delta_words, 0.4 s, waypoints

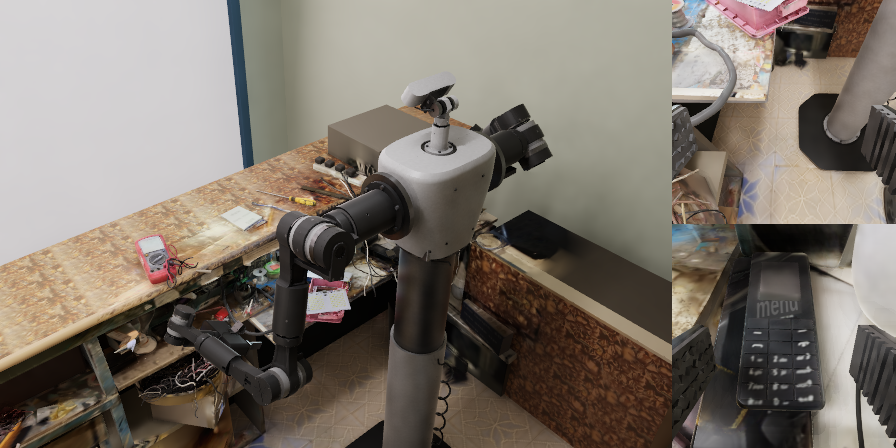R 232 1413 1889, -59 64 49, 64 -1 77, 62. L -272 1343 1329, 62 55 55, 67 0 -75, 79. Camera 1458, 0 56 83, 100 0 0

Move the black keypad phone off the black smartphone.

R left 9 down 23 away 7 tipaway 0 open 1 L left 2 up 1 tipaway 0 close 1
